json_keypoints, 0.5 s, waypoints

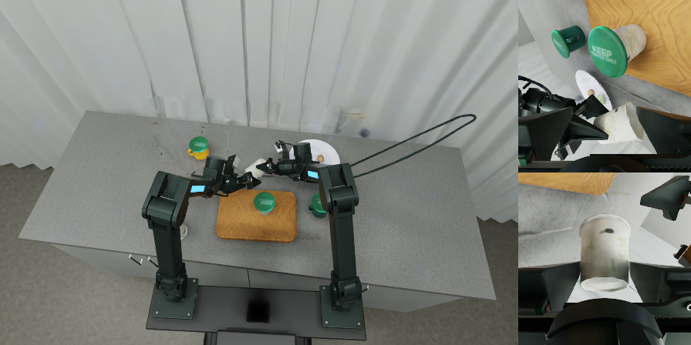R 469 9 134, 20 88 -43, -40 48 78, 58. L 384 48 155, 32 -73 -60, 19 67 -72, 85. Camera -150 -9 1169, 50 3 -87, 5 -100 0
{"right": {"points": [445.3, -96.1, 186.2, 485.0, -9.3, 103.8, 453.9, 27.8, 164.3]}, "left": {"points": [345.1, 135.8, 227.4, 393.5, 83.3, 117.6, 374.0, 12.9, 192.9]}}

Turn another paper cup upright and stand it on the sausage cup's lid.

{"right": {"points": [421.1, -111.1, 203.0, 465.9, -17.4, 131.8, 460.0, 8.6, 203.0]}, "left": {"points": [377.9, 160.6, 225.4, 415.8, 79.6, 129.4, 423.6, 37.6, 226.4]}}
